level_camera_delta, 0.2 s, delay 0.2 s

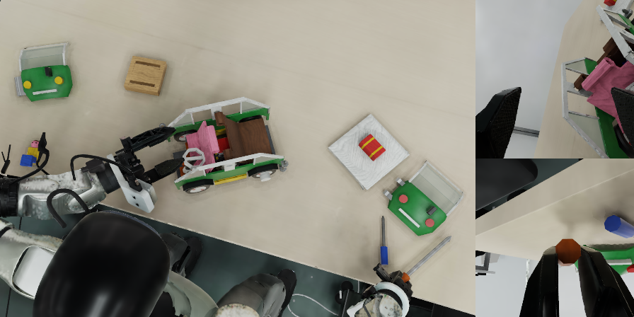R 308 892 46, 53 75 41, -61 1 79, 16. L -109 748 254, 88 9 46, 11 91 -39, 72. Camera 928, 0 95 30, 100 0 0

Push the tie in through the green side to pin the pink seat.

R500500500500500500484 L522488528504499531505
